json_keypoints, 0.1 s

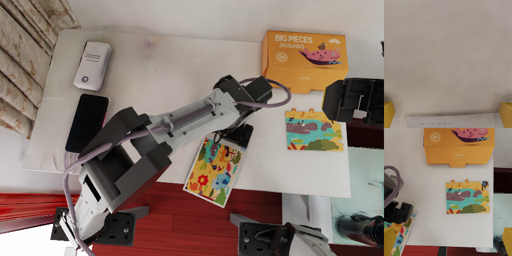R 271 -280 311, 47 1 -88, 2 -100 -1, 94. L 275 -77 12, 1 -1 -100, -31 -95 1, 94. Camera 97 -7 698, 26 2 -97, 8 -100 0
{"right": {"points": [214.8, -281.6, 416.7, 269.8, -222.9, 311.0, 271.8, -336.8, 310.2]}, "left": {"points": [274.6, -75.8, 132.5, 257.9, -130.8, 12.8, 293.0, -22.6, 12.2]}}

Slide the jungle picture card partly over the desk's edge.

{"right": {"points": [214.8, -281.6, 416.8, 269.9, -222.8, 311.2, 271.9, -336.8, 310.3]}, "left": {"points": [273.7, -75.8, 135.5, 256.1, -131.6, 16.2, 292.2, -23.5, 14.8]}}
